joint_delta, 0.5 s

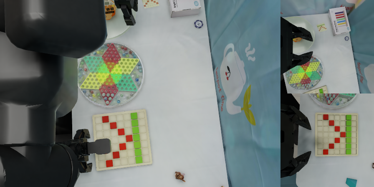R joints 55 -18 15 -121 -29 47 -28, -15 -183 14, 12 0 -99, 5 -100 0, 94. L joints 12 88 -41 -132 95 23 41, 191 309 142, 20 -4 -98, -19 -98 0, 49. Camera 178 -210 1092, 1 22 -98, 100 -7 0

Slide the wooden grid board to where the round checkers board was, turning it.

R473494512539489482499499 L501499500501500502501501
